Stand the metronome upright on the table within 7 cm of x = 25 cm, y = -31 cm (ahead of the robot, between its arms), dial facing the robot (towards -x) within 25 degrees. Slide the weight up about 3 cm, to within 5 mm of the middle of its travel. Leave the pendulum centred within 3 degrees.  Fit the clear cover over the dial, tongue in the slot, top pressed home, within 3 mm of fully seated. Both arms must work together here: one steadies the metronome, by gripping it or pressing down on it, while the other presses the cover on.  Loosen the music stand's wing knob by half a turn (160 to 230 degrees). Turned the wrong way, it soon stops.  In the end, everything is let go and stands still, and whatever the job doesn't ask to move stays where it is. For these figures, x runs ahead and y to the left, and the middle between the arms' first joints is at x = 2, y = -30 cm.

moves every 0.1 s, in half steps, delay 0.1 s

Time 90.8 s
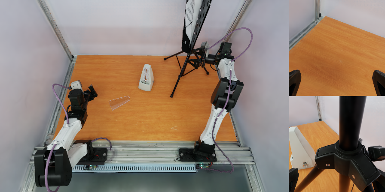C559 R573679429413521544546502589093 L415695377479538590593480530093

R504494498
hold
R498498500
hold
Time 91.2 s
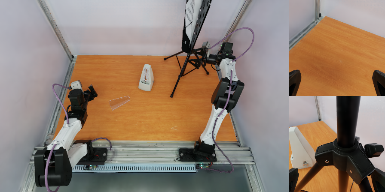C559 R574678428413521545546503589093 L415695377479538590593480530093

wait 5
R511488493
R521480485
R521462485498504496500
R517458489493508491500
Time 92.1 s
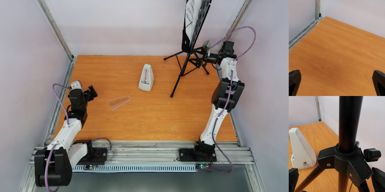C559 R575675428413521545546500589093 L415695377479538590593480530093

R507458492489512491500
R498454496487514487500
R486472503483514487500
R473474508483512485500
